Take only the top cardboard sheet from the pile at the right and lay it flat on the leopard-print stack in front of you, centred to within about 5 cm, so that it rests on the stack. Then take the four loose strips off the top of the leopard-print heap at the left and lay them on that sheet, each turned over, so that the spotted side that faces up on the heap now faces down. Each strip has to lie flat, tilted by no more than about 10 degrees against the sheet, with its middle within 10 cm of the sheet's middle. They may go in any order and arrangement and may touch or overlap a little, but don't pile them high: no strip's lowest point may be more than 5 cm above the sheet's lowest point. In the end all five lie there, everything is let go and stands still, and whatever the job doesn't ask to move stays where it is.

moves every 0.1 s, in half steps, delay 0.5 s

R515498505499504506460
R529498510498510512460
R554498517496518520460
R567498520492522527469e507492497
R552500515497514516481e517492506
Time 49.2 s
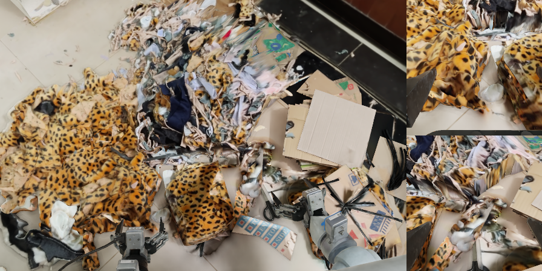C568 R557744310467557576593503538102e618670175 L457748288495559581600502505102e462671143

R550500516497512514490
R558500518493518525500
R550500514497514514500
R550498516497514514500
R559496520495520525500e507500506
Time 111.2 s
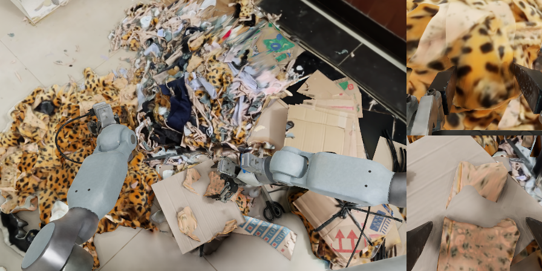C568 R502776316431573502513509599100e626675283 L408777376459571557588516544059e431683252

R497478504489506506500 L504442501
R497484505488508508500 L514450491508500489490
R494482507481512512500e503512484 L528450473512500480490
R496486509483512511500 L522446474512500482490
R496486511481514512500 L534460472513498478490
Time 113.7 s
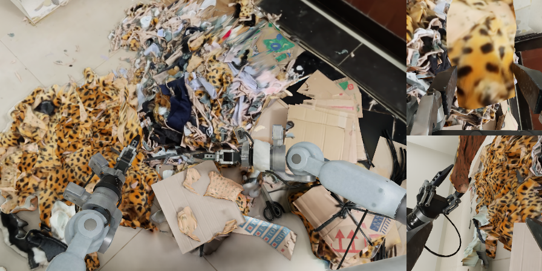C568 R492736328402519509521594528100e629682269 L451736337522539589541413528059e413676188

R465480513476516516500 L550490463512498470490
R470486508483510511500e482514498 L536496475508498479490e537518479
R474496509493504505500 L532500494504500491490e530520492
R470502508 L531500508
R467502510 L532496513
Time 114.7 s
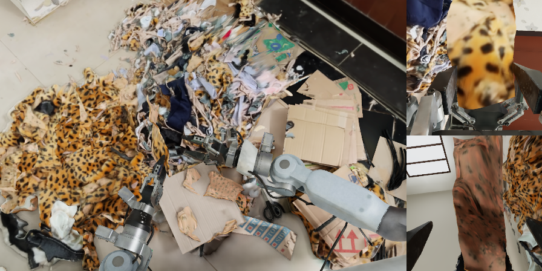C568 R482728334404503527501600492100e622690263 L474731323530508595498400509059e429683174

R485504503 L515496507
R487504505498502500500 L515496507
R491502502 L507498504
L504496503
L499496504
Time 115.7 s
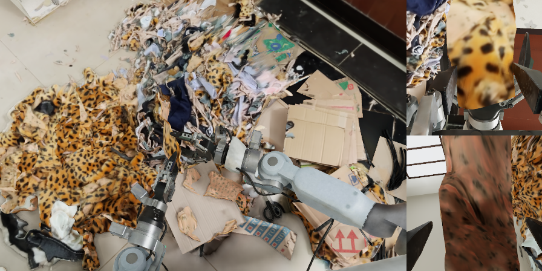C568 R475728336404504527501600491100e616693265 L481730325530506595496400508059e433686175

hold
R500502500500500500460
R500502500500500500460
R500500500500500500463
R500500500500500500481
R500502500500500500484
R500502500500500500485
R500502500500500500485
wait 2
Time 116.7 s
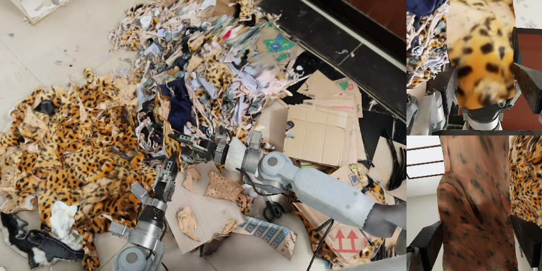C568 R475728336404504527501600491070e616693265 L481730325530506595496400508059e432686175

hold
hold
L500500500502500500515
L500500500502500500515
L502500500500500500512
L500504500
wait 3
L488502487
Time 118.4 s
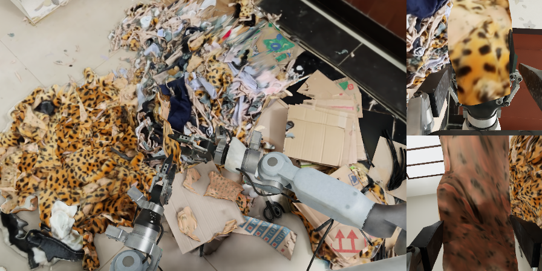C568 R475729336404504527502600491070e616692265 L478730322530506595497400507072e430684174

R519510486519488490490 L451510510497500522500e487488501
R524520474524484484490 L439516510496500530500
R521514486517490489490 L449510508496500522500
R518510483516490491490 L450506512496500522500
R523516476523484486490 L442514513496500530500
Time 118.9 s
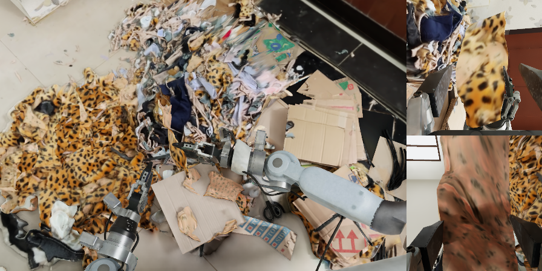C568 R479732332403510520511599504070e620690267 L463732318529514595514401510072e422675171

R521514486517490489490 L452504513497500522500
R519512488517490489490 L451508510496500522500
R522518474523484486490 L441514510496502530500
R519512486516490491490 L451506510497500522500
R519512486517490489490 L449508510496500522500
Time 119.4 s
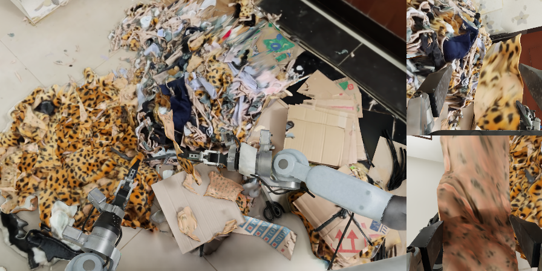C568 R484737326402518512520595523070e624686269 L451735320526524594534407514072e417671173

R523518476526484485490 L440514512496502530500e488492510
R519512486519490490490 L450506512497500522500e494496507
R518510483516490491490 L451508510496500522500
R523518476523486486490 L440514512494502529500
R520514484517490489490 L451508510497500522500
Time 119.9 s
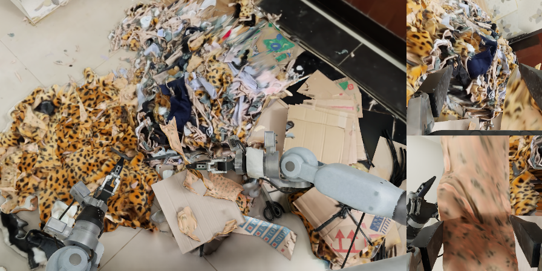C568 R489742321404527505526588540070e629681271 L439738323521532592552416517072e412667176

R518512483517490489490 L451510508497500522500
R525520477524484484490 L441516510494502529500
R520514484517490489490 L451508510496500522500
R517510485516490491490 L453506511497500522500
R525518477523484486490 L441516510496502530500
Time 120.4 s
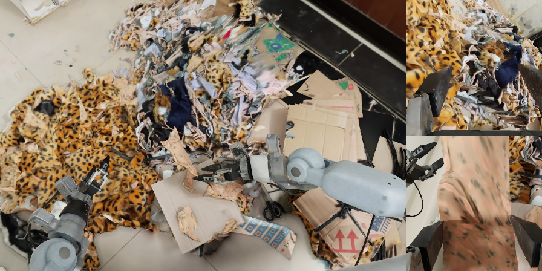C568 R495747316407537501530575559070e633677272 L425741325514539591570431519072e408665179

R520514484517490489490 L449508510498500520500
R516512483517490489490 L449508510496498522500
R523518476524484484490 L440514512494500529500
R520512484517490489490 L453506511498500520500e500506510
R518510483516490491490e510494492 L451508508496500522500e502508511
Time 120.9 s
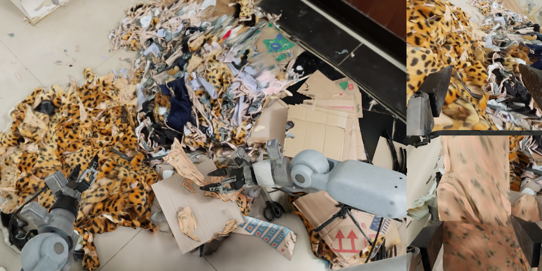C568 R500751311412547498531560574070e636673272 L414744327506545589583448521072e406664182

R525520477523484486490 L439516510494502529500
R518514481515490489490 L451508510498500520500
R516512481514492491490 L451514510496500520500
R521516480521486488490 L442522513494500527500
R521516480517488489490 L447516511496500522500
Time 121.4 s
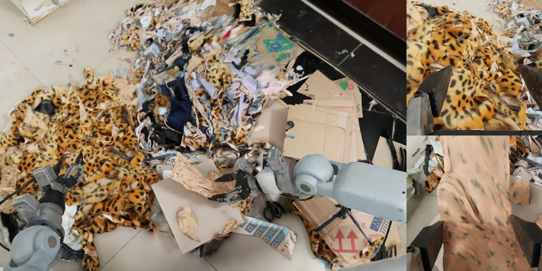C568 R505756306418557498528543586070e639670272 L401746330496548588592467522072e404664186

R516518483515490489490 L452526513497500516500
R520524484517490487490 L447536518499500516500
R521526480517490489490 L447540518499498514500
R513516486509494494490 L463526509498498508500
R506524491505496497490 L476522509
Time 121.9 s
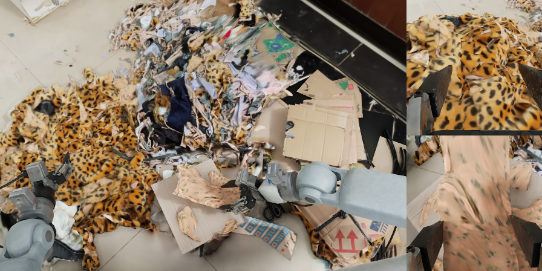C568 R511761301425566500522525594070e642668271 L388750333487550586597488522072e405666191

R502532498 L481524512
R503538496 L481528510
R504532499500500498490 L482522509
R504526499 L484516507
R502520498502498498490 L489512506
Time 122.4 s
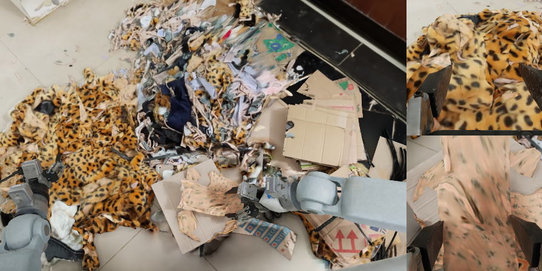C568 R515766297430571503516512598070e642667271 L378757336481549585597499522072e407672197

R502518498 L491512504
R502516500 L493512505
R502518500 L493512505
R502518498 L491510504
R500512498 L493506503
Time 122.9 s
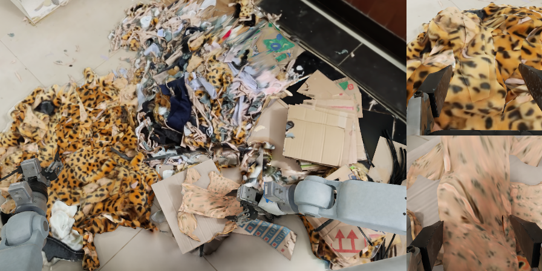C568 R515773297431572504516510598070e640670271 L374762338481549585597499522072e409675201

R500504500
hold
Re500506492
R500500500500500498517 L496502497500502502478
R500500500500500500517e499498504 L493506493500500502478
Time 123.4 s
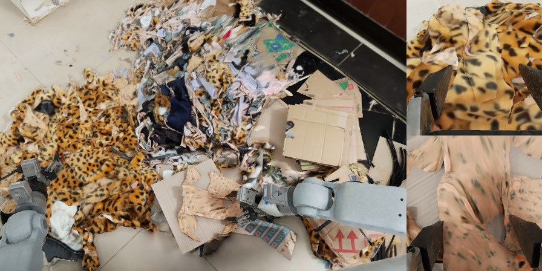C568 R516777296431572504515509598070e639671271 L373765339481549585597499523072e410677204

R498498502502500500513e498496508 L493510494500500500484
R502502502500500498505 L496514497
L498516498
L498510500
L498510500
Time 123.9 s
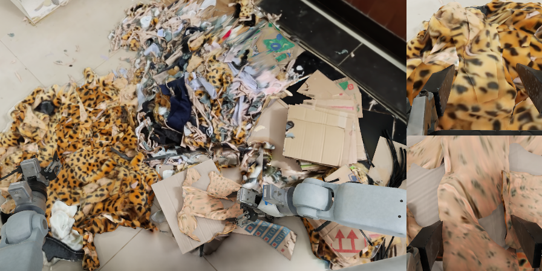C568 R516777296431573504515509598076e639672270 L372766339481549585598499522061e410677204

L498510500
L500508500
L500504500
hold
hold
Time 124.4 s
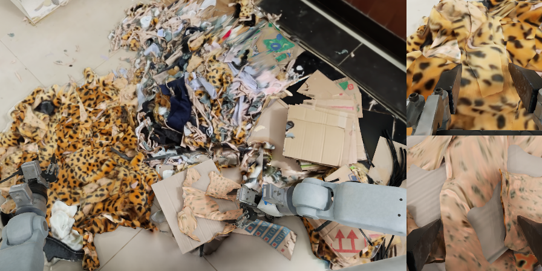C568 R516777297432573504515509598085e639671271 L371769339481549585598499522051e411679205

hold
L500500500500500500463
L500500500500500500463
L500500500500500500473
L500500500500500500486
L500500500500500500487
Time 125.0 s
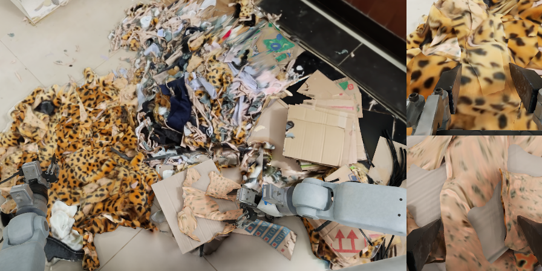C568 R516778296432573504515509598085e639671271 L371770339481549585598499522051e411679206

L500500500500500500487
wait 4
R500484500 L500482500
R500468500 L500464500
R502448502 L500432500497508514490
R503434507 L504412501494518527490
R522428523 L514402503494524531490
R541428537 L524406501494524531490
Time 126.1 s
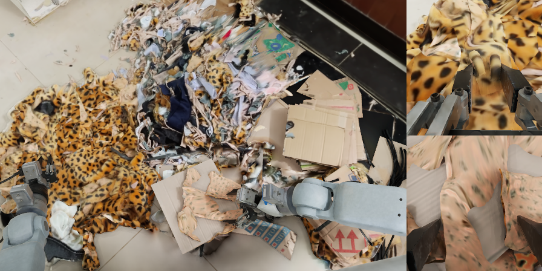C568 R516777296432573504515509598085e639671271 L372769339481549585598499522028e411678205

R555448548 L531418498494522527490
R553464548 L533428499493522523490
R545476540 L527444497494516519490
R548478543e519476486 L525454499496516522490e486464487
R552476544e520474484 L531464496495518524490e490470490
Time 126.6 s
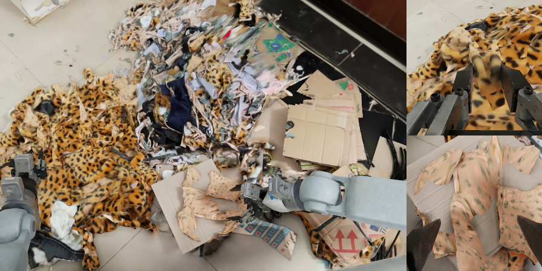C568 R519764298432573503515510598085e645664271 L372751339482550585598518510028e403666199

R550482543 L525468497496514518490
R545484538 L531470498497516522490
R543482538 L541474498496522530490
R540484535 L552482494494524531490
R531488527 L554482495494524529490
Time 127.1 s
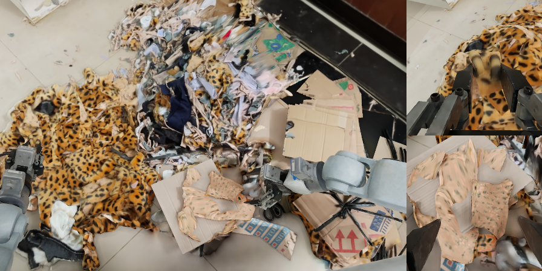C568 R531756308431573503514510598085e651654269 L378736338485551585592539493028e396653196

R516494513 L558486496496524530490
R507498507 L558490496495524532490
L562494495496524530490
L564490497496524530490
L566492495496524530490
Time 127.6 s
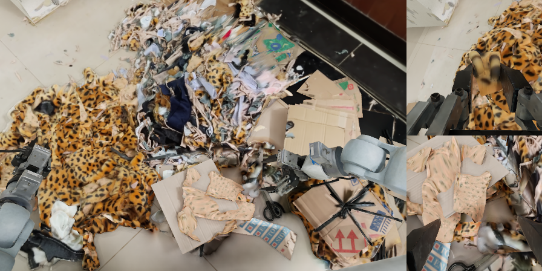C568 R541752316432573503515509598085e654649267 L387730337488551585577559475028e394646195

L571496494496524530490
L571498492496524530490
L573498495498524530490
L575498495498524530490
L577500493496524528490
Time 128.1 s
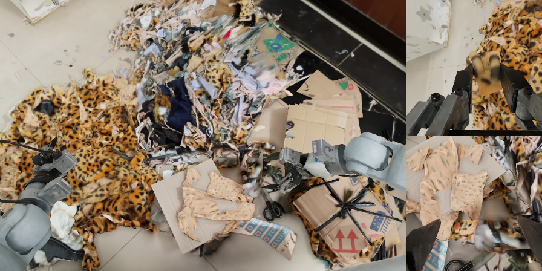C568 R542751317432573504515509598085e654648267 L402728336491552585550576459027e393643196

L577498493498524528490
L575498493498524528490
L577500493498524528490
L575496495498524530490e509530508
L575498493498524530490e511532506
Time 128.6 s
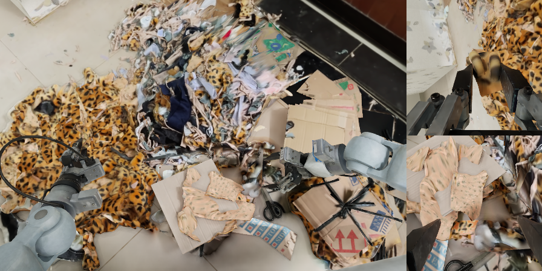C568 R542751317432573504515509598085e654648267 L418728335494553585515584449027e393644197

L573498493498522528490
L571500492498522528490
L571496494500524529490
L569498494500524529490
L567500493500524529490e514532509
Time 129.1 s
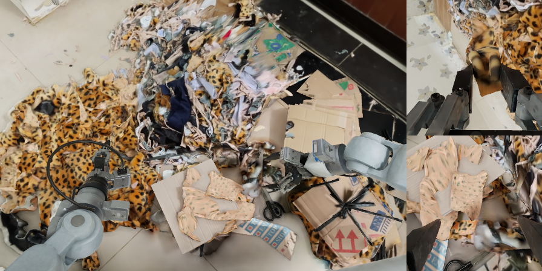C568 R542751317432573504515509598085e654648267 L436728333497553585479583448027e394649200

L567498493500526529490e515534507
L561500492498524528490
L557500493500524529490
L556498495500524529490
L553502493500524531490
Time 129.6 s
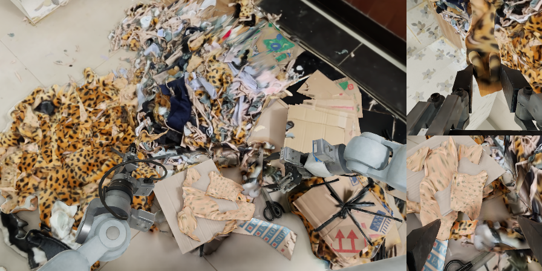C568 R542751317432573504515509598085e654648267 L453728332500553585446571455027e396656204

L550500494502524529490
L546504495502524529490
L540506496502524531490
L536508495502524531490
L529512496500524531490
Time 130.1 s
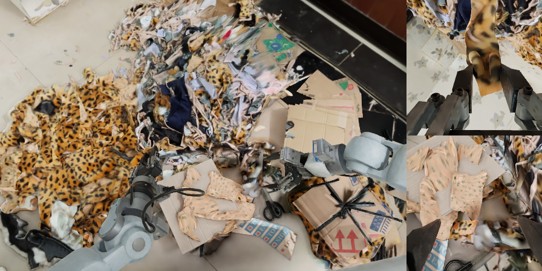C568 R542751317432573504515509598085e654648267 L467728330503554584420552470027e399662208

L523520497502524531490
L518522500504524529490e507510507
L513530497502524531490
L509530496502522531490
L503546484501514516490
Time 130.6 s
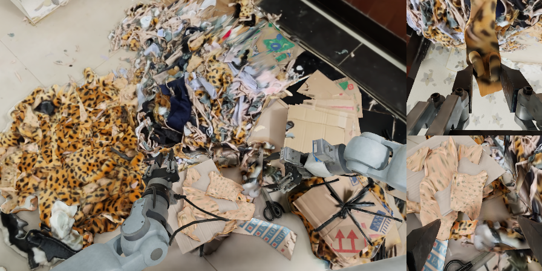C568 R542751317432573504515509598085e654648267 L477730329506553584404527490027e401666213

L500562471
L494558470
L496552460
L496548452
L498546453
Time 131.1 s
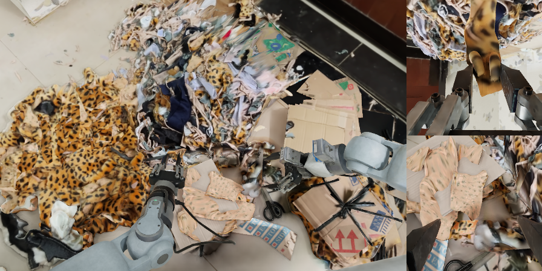C568 R542751317432573504515509598085e654648267 L480736329509552585401501510027e402667215

L494544450
L493542445
L493542447
L493534445
L490526439
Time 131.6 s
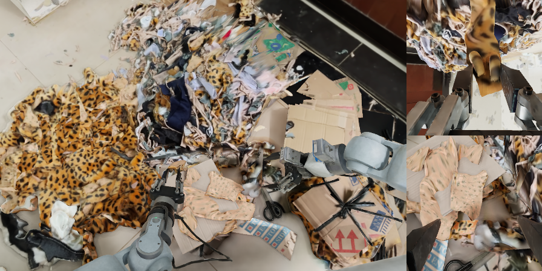C568 R542751317432573504515509598085e654648267 L480748320510553585401500512027e403668212

L492526441e500496469
L493528443e502498470
L492524449
L491530447
L493520466
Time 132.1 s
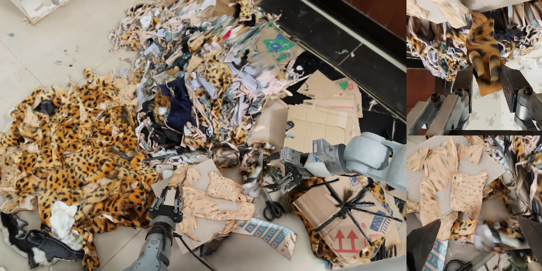C568 R542751317432573504515509598085e654648267 L478755309510552585401500512027e403668208

L496520479
L495522483
L498526481
L499522484
L500516488
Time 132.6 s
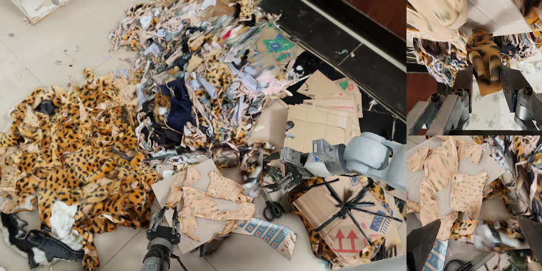C568 R542751317432573504515509598085e654648267 L477761296510553584401500512027e403667202

L500516488
L502514488
L500514488
L502514490
L501510494
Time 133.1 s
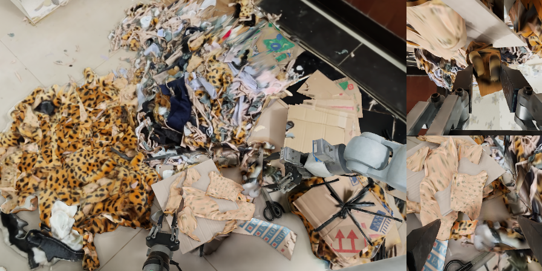C568 R542751317432573504515509598085e654648267 L476766293510553584401500511027e404669201

L503504496
hold
hold
hold
L500500498500500500522
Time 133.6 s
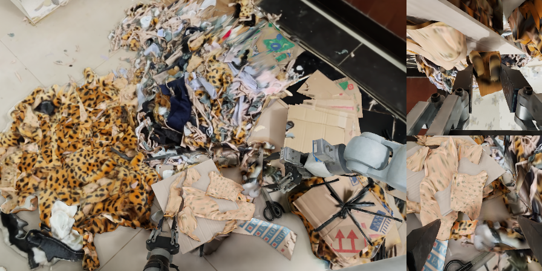C568 R542751317432573504515509598085e654648267 L476769291509553584401500511027e404670200

L500500498500500500522
L500500498500500500517
L500500500500500500505
hold
hold
hold
